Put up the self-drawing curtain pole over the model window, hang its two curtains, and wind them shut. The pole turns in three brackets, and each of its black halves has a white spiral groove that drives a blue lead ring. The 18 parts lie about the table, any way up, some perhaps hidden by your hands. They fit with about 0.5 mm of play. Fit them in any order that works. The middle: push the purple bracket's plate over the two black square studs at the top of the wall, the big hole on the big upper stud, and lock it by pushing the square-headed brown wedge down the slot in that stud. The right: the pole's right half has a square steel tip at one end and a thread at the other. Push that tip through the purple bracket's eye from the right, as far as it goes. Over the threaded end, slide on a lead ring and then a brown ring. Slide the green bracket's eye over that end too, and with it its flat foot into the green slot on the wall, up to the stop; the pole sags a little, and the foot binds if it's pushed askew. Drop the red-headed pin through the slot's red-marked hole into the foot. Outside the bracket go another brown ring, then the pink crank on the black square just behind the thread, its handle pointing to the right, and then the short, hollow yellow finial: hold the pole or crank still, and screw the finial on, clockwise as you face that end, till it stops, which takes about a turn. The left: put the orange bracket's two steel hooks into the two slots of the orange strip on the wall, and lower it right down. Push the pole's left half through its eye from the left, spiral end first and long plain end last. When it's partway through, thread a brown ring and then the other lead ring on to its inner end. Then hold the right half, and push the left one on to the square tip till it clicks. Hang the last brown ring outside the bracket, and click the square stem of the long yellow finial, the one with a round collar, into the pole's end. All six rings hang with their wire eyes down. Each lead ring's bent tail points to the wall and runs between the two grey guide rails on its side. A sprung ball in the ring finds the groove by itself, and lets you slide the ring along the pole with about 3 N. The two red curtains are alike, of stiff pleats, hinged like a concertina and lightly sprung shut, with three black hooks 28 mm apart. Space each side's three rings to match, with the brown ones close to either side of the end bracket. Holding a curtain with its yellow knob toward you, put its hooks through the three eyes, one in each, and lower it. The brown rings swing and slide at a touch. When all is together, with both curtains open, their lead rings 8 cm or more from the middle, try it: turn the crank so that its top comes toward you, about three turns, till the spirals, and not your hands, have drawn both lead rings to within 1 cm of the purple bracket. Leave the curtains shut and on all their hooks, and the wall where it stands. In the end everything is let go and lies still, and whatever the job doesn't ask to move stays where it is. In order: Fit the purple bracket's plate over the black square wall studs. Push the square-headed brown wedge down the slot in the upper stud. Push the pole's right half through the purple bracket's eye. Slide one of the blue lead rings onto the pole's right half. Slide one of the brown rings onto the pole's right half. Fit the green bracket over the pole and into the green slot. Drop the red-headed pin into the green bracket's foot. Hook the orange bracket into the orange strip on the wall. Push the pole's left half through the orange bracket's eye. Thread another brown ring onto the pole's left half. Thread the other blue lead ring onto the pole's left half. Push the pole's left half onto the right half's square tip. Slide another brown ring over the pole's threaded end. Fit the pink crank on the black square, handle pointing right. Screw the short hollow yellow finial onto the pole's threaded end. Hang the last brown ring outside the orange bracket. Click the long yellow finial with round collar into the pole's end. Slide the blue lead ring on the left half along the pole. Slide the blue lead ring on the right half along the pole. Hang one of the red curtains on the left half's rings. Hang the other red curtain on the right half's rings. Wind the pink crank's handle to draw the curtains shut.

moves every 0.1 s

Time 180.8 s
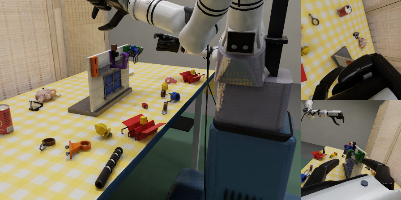C521 R512537562452481414419471551045e601511558 L464508432444573539454433558033e529473346

R510497508502497500500
R508498505501497500500
R506499505
R505500503500498500500
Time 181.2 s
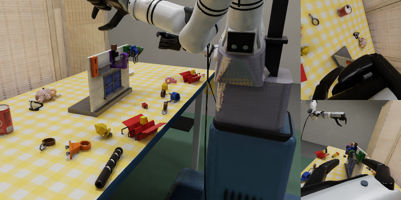C521 R515536565455481413418470549045e600511558 L464508432444573539454433558033e529473346

R505500503500497500500
R505499502
R505500502501498500500
R504500502
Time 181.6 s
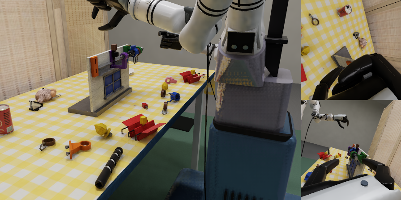C521 R517535567457481412417470547045e597513556 L464508432444573539454433558033e529473346

hold
hold
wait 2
Re498501499
R499500498e498501499
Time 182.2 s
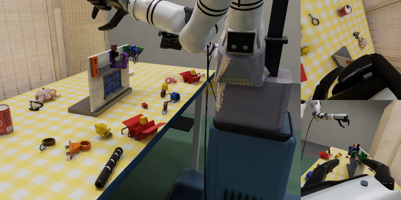C521 R517535566458481411417470546045e596514556 L464508432444573539454433558033e529473346

R499498498500499501500e498501499
R499497499e497503497
R498496497501499502500e499502498
R499495498500498502500e498504497
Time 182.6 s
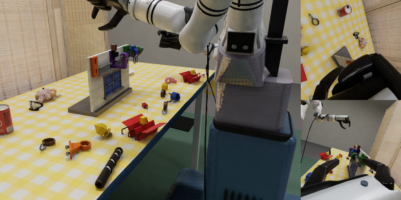C521 R517534565460480410416469544045e596514556 L464508432444573539454433558033e529473346

R498494496501498502500e499503497
R498493495501498503500e502500500
R498492497500499503500e501501499
R497493495501499503500e502501499
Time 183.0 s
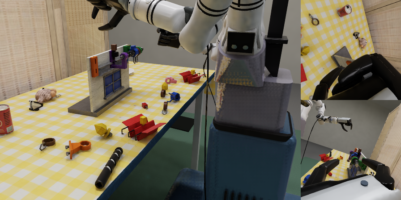C521 R516531563464479409416465541045e595515555 L464508432444573539454433558033e529473346

R498493496501498502500e502501499
R498492498501499502500e500502498
R498493497501499503500e499503497
R499494498502499503500e495503496
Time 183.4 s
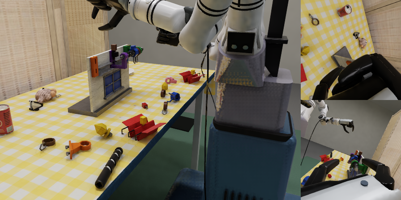C521 R515528561467480408416462538045e595516554 L464508432444573539454433558033e529473346

R499494498502499502500e497503497
R499494498502499502500e500503497
R499495501e498503496
R499496501502500501500e497504496
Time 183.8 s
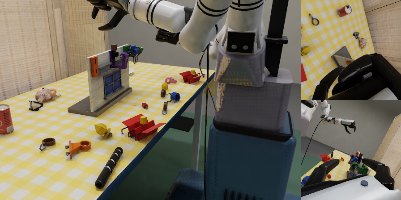C521 R515526560470482407416459536045e594517553 L464508432444573539454433558033e529473346

R500498502e497503496
R500498503502501501500e496503497
R500499503e495503497
R500500503501501500500e497503496
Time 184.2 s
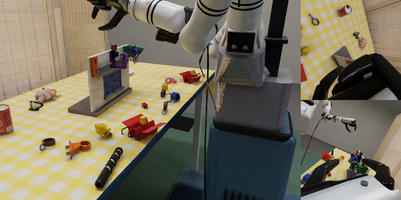C521 R515526560469484406416458535045e593518552 L464508432444573539454433558033e529473346

R501502504501502499500e502505495
R501504506501503499500e501504495
R501504507500503499500e498503497
R501504506500502498500e498503496
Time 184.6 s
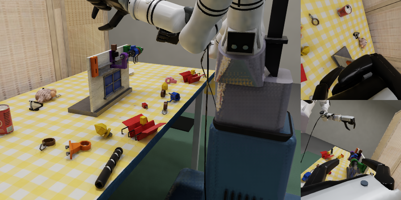C521 R515528562467485407416460537045e593519551 L464508432444573539454433558033e529473346

R502504506499502498500e498503496
R502505507499503498500e498503496
R501506506499503498500e498503496
R502506506499503498500e498502497
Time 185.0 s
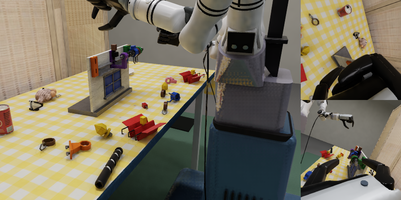C521 R516530564463485408416463540045e592520549 L464508432444573539454433558033e529473346

R502506506498503498500e498501498
R502506505498503498500e498500499
R502506504498502499500e498500500
R502506505499502499500e498498502
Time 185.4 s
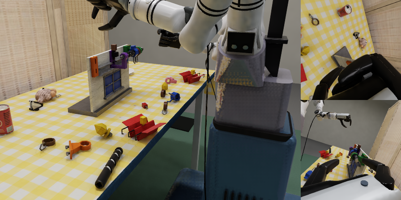C521 R516533565460483410416467543045e592521548 L464508432444573539454433558033e529473346

R502503504498501498500e498501499
R502503504498502498500e499503496
R501505503e499502498
R501504503e500499502
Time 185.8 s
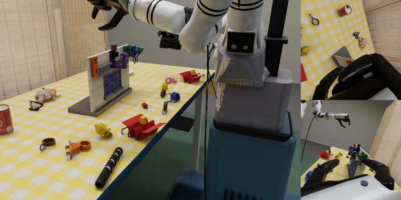C521 R517535566459481411416469545045e591522548 L464508432444573539454433558033e529473346

R501501503499501499500e499500500
R501500502e499502497
Re500500500
hold
